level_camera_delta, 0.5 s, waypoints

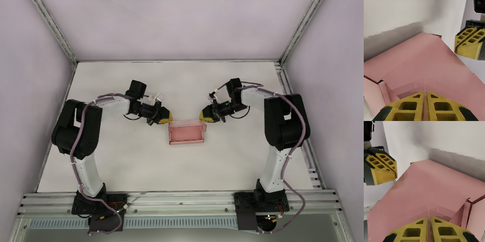R 85 769 448, -87 48 -12, 48 88 0, 0. L -49 767 442, 87 48 -6, 48 -87 4, 0. Camera 852, 0 87 49, 100 0 0

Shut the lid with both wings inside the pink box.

R489475485503496473500 L510475481499498527500
